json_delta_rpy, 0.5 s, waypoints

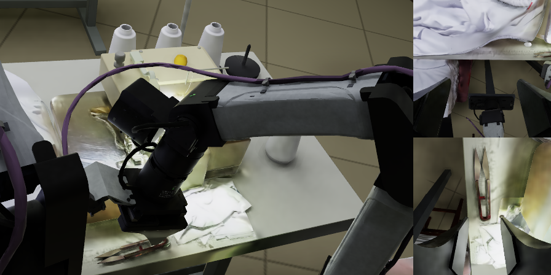R 228 -19 61, 4 28 -96, 100 3 5, 42. L 273 254 317, 48 0 -88, 0 -100 1, 87. Camera -223 226 714, 63 -42 -66, -37 -90 22

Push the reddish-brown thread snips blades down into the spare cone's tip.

{"right": {"position": {"x": 10.0, "y": -4.2, "z": -11.8}, "rotation": {"roll": -2.1, "pitch": -1.7, "yaw": -1.3}}, "left": {"position": {"x": -0.1, "y": -0.1, "z": 0.0}}}
